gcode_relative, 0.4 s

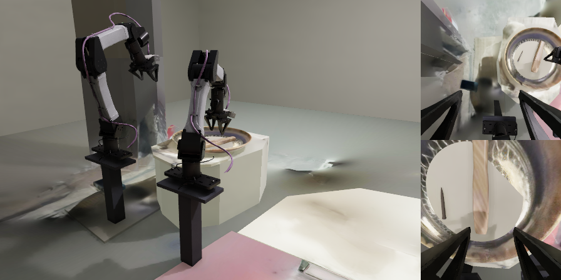R 390 -51 96, 6 5 -100, -22 -97 -6, 69. L 275 269 324, 50 3 -87, 2 -100 -2, 90. Camera -694 -806 455, 77 56 -30, 59 -81 0

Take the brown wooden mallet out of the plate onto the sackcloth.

T1 G91 G1 X5.3 Y11.8 Z-12.9 A-0.8 B1.1 C-1.6 S68.1
